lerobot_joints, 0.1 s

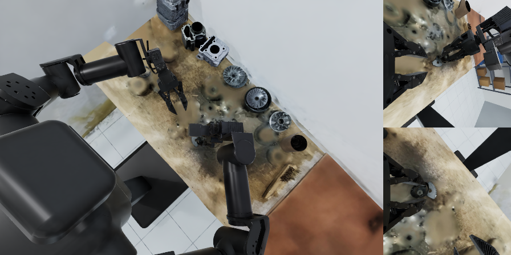R joints -46 -37 64 -97 19 2 85, 357 -79 70, -22 21 -95, 68 74 1, 38. L joints -19 39 -27 -103 -1 11 -83, 360 76 136, -19 -73 -66, -95 29 -5, 39. Camera 242 -123 912, 13 13 -98, 74 -67 1
{"right_j1.pos": -46.0, "right_j2.pos": -37.4, "right_j3.pos": 64.3, "right_j4.pos": -96.9, "right_j5.pos": 19.0, "right_j6.pos": 2.0, "right_j7.pos": 85.5, "right_grip.pos": 37, "left_j1.pos": -18.8, "left_j2.pos": 38.6, "left_j3.pos": -26.8, "left_j4.pos": -103.3, "left_j5.pos": -0.8, "left_j6.pos": 10.7, "left_j7.pos": -82.9, "left_grip.pos": 38}

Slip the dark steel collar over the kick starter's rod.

{"right_j1.pos": -45.2, "right_j2.pos": -36.1, "right_j3.pos": 65.6, "right_j4.pos": -93.4, "right_j5.pos": 20.1, "right_j6.pos": 0.1, "right_j7.pos": 83.4, "right_grip.pos": 16, "left_j1.pos": -18.8, "left_j2.pos": 38.6, "left_j3.pos": -26.8, "left_j4.pos": -103.3, "left_j5.pos": -0.8, "left_j6.pos": 10.7, "left_j7.pos": -82.9, "left_grip.pos": 39}
